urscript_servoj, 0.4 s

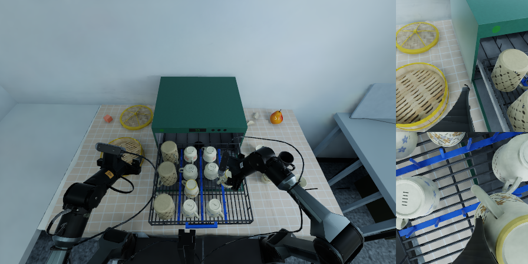R joints 34 74 -68 9 71 -42, 218 -120 220, 16 28 -95, 95 -29 7, 55. L joints -11 41 -54 0 49 1, 235 255 328, 83 -16 -54, -19 -98 -1, 70. Camera -97 12 897, 62 0 -78, 2 -100 2
servoj([0.5947, 1.3000, -1.1888, 0.1650, 1.2380, -0.7250]) # right
rq_move(115) # right
servoj([-0.1972, 0.7140, -0.9428, -0.0073, 0.8518, 0.0094]) # left
rq_move(76) # left

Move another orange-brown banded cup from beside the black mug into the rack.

servoj([0.7747, 1.4408, -1.2518, 0.1987, 1.2227, -0.8682]) # right
rq_move(143) # right
servoj([-0.1972, 0.7140, -0.9425, -0.0073, 0.8485, 0.0104]) # left
rq_move(74) # left
